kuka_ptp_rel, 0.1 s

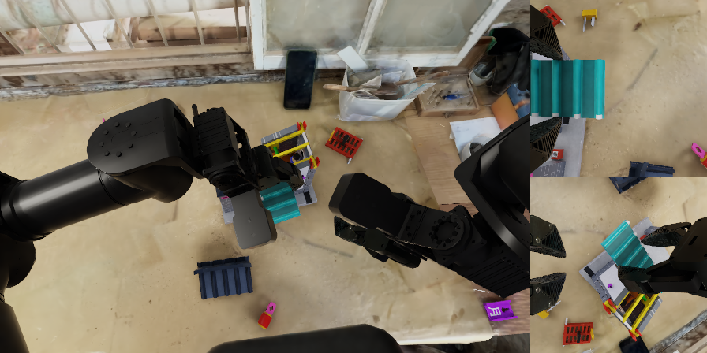R joints -130 -64 96 -143 -148 65 -49, 303 -130 221, 43 23 -87, 82 -50 28, 20. L joints -81 39 -74 -120 -5 -2 -82, 372 -22 152, 6 -34 -94, -16 93 -34, 68. Camera 164 16 718, 40 -3 -91, -7 -100 0

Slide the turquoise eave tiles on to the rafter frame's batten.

R: GRIP(20.0)
L: PTP_REL {A1 0.02, A2 -0.09, A3 -0.08, A4 0.19, A5 -0.12, A6 -0.11, A7 0.06}
L: GRIP(52.4)
